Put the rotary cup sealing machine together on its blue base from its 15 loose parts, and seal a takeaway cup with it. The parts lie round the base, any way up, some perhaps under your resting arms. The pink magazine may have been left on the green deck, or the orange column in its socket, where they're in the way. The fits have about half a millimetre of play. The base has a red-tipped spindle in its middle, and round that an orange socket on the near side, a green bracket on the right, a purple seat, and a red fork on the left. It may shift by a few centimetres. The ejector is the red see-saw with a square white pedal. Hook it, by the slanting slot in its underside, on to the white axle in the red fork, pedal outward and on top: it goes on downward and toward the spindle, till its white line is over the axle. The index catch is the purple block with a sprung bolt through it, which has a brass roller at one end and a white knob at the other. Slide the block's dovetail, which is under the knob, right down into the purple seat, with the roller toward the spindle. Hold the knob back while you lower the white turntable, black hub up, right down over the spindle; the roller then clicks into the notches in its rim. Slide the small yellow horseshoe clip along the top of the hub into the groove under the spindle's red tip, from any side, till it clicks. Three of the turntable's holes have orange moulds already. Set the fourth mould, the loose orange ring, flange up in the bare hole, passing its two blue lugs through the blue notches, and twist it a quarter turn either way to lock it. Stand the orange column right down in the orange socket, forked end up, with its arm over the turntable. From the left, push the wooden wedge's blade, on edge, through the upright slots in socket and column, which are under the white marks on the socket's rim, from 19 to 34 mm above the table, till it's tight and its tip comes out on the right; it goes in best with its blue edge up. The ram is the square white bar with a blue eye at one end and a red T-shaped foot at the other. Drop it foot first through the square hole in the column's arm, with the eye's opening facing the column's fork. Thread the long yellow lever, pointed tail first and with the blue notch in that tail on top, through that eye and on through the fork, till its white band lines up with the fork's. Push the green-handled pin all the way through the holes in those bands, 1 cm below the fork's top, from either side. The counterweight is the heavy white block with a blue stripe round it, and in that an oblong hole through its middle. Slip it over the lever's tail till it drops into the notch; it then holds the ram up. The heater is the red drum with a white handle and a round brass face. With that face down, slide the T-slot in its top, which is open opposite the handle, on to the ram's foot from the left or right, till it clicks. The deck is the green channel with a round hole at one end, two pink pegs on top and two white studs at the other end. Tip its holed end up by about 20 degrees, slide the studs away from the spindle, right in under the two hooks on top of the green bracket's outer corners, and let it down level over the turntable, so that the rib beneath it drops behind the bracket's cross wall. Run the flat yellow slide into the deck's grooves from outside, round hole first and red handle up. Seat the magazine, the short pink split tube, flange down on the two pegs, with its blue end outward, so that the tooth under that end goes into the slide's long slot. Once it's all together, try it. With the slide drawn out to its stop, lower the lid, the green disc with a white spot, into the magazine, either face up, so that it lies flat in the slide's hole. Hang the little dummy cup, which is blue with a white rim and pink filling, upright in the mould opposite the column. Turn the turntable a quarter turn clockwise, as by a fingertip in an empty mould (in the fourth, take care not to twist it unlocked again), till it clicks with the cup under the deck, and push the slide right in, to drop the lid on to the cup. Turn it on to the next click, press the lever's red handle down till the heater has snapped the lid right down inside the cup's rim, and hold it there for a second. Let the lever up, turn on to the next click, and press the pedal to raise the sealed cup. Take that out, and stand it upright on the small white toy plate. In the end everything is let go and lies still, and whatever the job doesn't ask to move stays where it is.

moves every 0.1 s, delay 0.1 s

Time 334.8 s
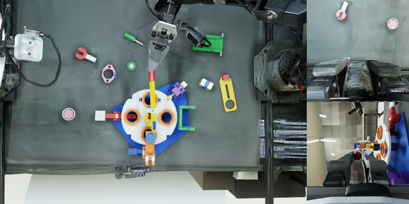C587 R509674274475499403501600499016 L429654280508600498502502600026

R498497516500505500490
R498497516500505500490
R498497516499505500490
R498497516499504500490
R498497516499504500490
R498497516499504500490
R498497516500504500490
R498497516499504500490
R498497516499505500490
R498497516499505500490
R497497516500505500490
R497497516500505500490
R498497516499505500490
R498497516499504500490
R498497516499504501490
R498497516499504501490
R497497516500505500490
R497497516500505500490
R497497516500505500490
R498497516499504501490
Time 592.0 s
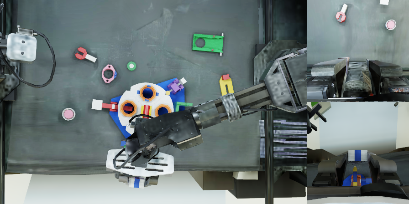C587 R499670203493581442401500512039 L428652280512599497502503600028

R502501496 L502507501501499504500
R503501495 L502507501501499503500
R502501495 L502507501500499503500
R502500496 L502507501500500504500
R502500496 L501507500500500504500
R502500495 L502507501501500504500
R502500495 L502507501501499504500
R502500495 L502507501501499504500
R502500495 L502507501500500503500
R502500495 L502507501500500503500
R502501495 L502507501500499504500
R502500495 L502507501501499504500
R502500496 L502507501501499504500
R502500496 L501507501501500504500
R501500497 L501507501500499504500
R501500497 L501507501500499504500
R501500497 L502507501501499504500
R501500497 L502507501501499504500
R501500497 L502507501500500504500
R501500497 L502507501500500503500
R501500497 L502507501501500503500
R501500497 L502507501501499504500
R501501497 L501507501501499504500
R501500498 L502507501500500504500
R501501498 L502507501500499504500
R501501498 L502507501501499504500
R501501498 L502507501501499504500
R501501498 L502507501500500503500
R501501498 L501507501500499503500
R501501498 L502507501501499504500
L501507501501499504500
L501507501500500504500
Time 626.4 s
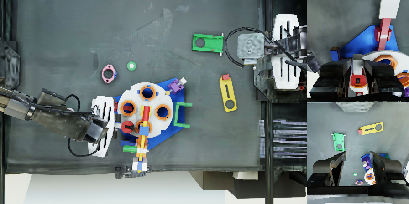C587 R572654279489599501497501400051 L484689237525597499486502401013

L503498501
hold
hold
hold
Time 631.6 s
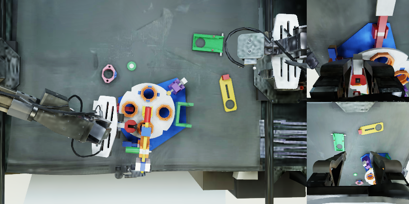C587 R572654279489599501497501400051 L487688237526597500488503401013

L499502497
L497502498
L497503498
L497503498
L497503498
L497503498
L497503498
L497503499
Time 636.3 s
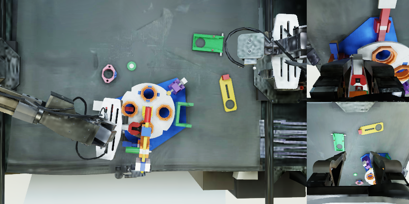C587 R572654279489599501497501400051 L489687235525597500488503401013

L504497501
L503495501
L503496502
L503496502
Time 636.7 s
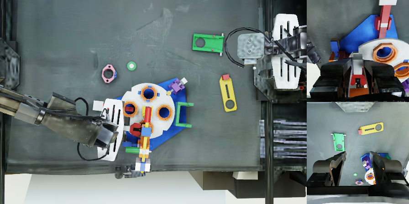C587 R572654279489599501497501400051 L490686235525597500487503401013

L504497502
L504498502
L504499502
L506499503
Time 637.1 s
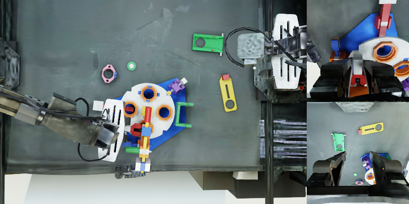C587 R572654279489599501497501400051 L490686235525597500487503401013

L508499502
L510499503
L513499502
L513498503
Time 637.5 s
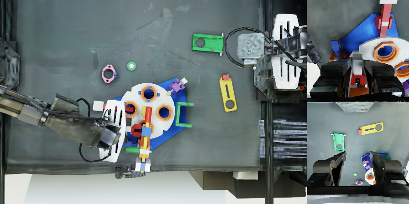C587 R572654279489599501497501400051 L491686234523597500487503401013

L510496504499499497490
L509496504500499497490
L508496504500499497490
L508496504500499497490
L508496504499499497490
L508495504499499497490
L508495504500499497490
L508495505500499497490
L508496505500499497490
L508495504500499497490
L508495504500499497490
L508495504500499497490
L508495505499498497490
L503497504500499498490
L498499503500499499490
L493500502500500500490
L488502501
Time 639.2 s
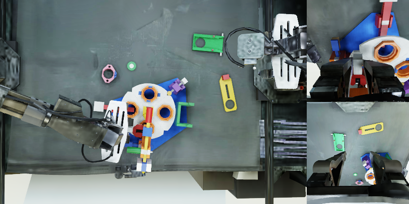C587 R572654279489599501497501400051 L492687234523597500487503401013

L484501502
L484500503499499498490
L484500503
L489499502
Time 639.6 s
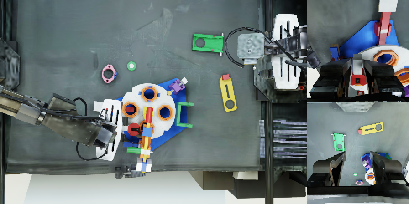C587 R572654279489599501497501400051 L488689235523597500487503401013

L491499502500498498490
L492500503
L496498501
L502497501
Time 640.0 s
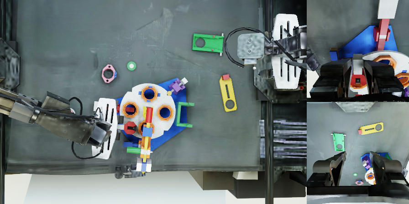C587 R572654279489599501497501400051 L486689236525597500488503401013

L505495500
L505496500
L504497500
L502499501
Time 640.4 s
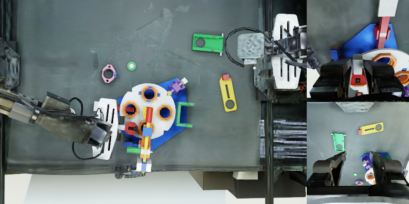C587 R572654279489599501497501400051 L486689236525597500488503401013

L502499501
L501500502
L502499501
L501500502
L502500502
L501500502
L501500502
L501499502
L501500502
L501500502
L501500502
L501499502
L501500502
L501499501
L501499502
L501499502
hold
L501500502
L501500502
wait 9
L502497500
L505494501
L507493501
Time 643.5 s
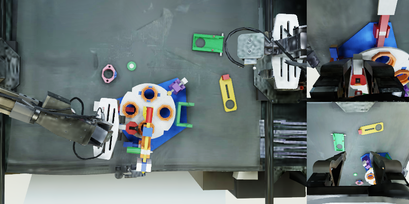C587 R572654279489599501497501400051 L487688236525597500489503401013

L507494501
L507496499
L507498499
L506498499
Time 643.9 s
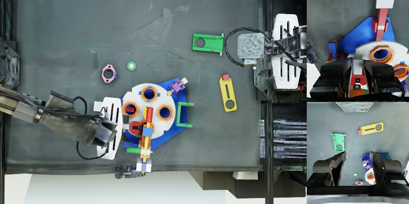C587 R572654279489599501497501400051 L490686236526597501489503401013

L506496499
L503497499
L502496499
L501496500
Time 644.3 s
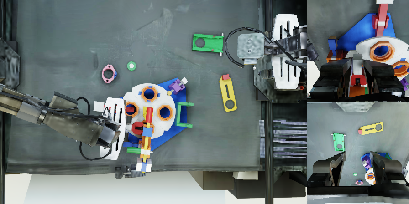C587 R572654279489599501497501400051 L491686236525597501489503401013

L502495500
L502496500
L503496499
L504497499
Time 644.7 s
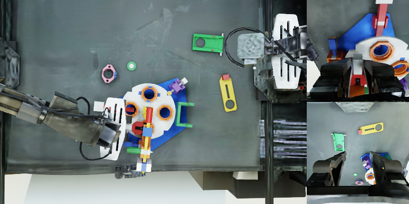C587 R572654279489599501497501400051 L491685236525597501489504401013

L504497499
L506497498
L508497499
L510497498
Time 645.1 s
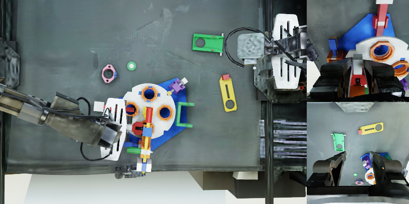C587 R572654279489599501497501400051 L492685236523597501489504401013

L512497498
L511497499
L509496500
L507496502
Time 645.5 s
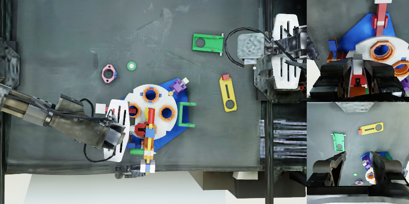C587 R572654279489599501497501400051 L493686235523597501489504401013

L506496502
L506496502
L506496502
L506496502
L506496502
L506496501
L507496502
L506496502
L505496502
L505496502
L506496502
L505496502
L505496502
L505496502
L505496502
L500498502
L496499501500500499490
L491501500
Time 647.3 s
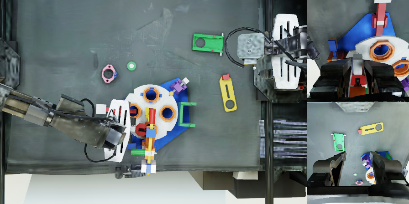C587 R572654279489599502497501400051 L494686235524597500488503401013

L486503501
L482504499500499500490
L482503497
L482503495500499500490
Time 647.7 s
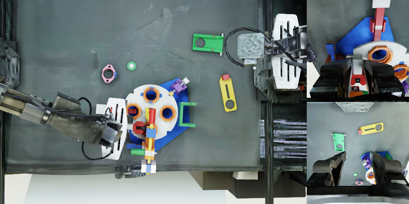C587 R572654279489599502497501400051 L492687236525597501490504401013

L484502495
L487501495500499500490
L489502495500499500490
L494500495
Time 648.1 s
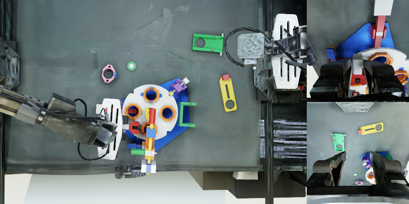C587 R572654279489599502497501400051 L489689236525597502492504400013

L497498495
L500498496
L501498495
L499499495
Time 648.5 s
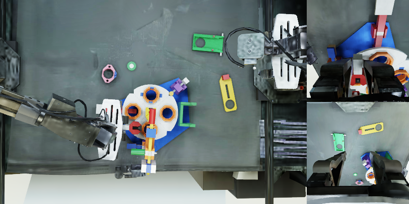C587 R572654279489599502497501400051 L490688235526597502493504400013

L497500496
L496501496
L496501496
L496501497
L496501497
L496501497
L496501496
L496501497
L497502497
L497500497
L497500497
L497501497
L498500497
L497501496
L497501497
L497500496
L497501497
L497501497
L497500497
L497501497
L497500497
L498500497
L497501497
L497501497
L497500496
L497501496
L497501497
L497501497
L497501497
L497500497
L498500497
L497500497
L497501496
L497501497
L497501496
L497500496
L497501496
L497501497
L497501497
L498500497
L497501497
L497501496
L498500497
L497501497
L497501496
L497501496
L497501497
L497501497
L497500496
L497501496
L497501496
L497501497
L497501496
L497501497
L497501497
L497501497
L497500497
L497500497
L498500497
L497501497
L498500497
L497501497
L497501497
L497501497
L497501497
L500498495
L502496493
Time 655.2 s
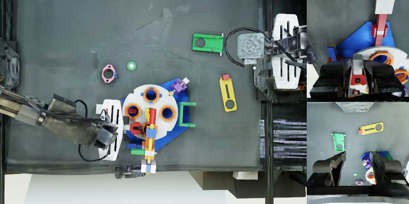C587 R572654280489599502497501400051 L490688235525597502493504400013

L504496493
L505498494
L506499495
L506499496
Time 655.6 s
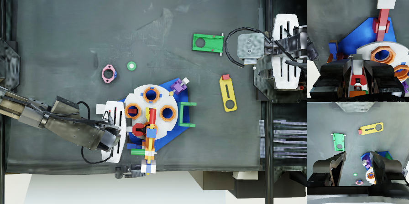C587 R572654280489599502497501400051 L492687234525597502493504400013

L504498497
L501497498
L500497498
L500496499
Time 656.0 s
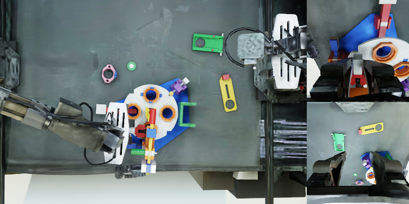C587 R572654280489599502497501400051 L493686233525597502492504400013

L501496499
L501497500
L502498499
L502499500
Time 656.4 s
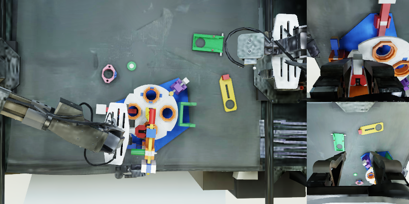C587 R572654280489599502497501400051 L494685233525597502492504400013

L504499500
L506499500
L509499500
L512499501
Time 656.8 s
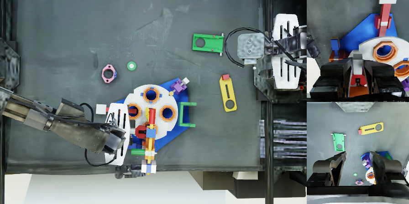C587 R572654280489599502497501400051 L494686233523597502492504400013

L511499502
L509498503
L506498504
L506497504
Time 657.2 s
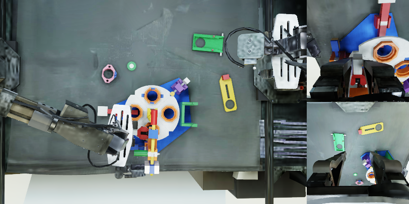C587 R572654280489599502497501400051 L495686232523597502491504400013

L506497504
L506497504499499497490
L506497504
L506497504
L505497505
L505497505
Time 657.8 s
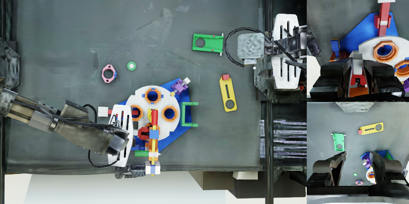C587 R572654280489599502497501400051 L496686232524597501491503400013

L505497505
L505497505
L504498505
L504497505
L505497505
R486505505506502502494 L501498504
R473510510512504505494 L497500503500500499490
R473510509512503505500 L496500502
R470511506512501506493 L492500501
R466512506513501508493 L489500500
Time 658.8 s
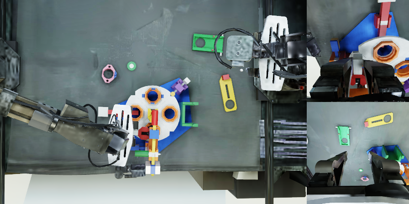C587 R564657282484598513493512401044 L495687232525597501491504400013

R469511504512501507500 L488498499500500501490
R468509500511499508493 L487499500500499501490
R465509497512498510493 L485501500500498500490
R469508496510497510500 L486501500
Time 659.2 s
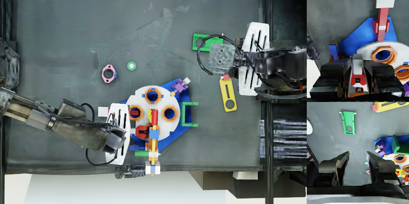C587 R553660283475593527490525404035 L493688233524597502492504400013

R468508491509495511493 L486501500500499499490
R466507488509495512493 L485501501500498499490
R469506486508494511500 L486501500
R471505481507492511493 L490499499
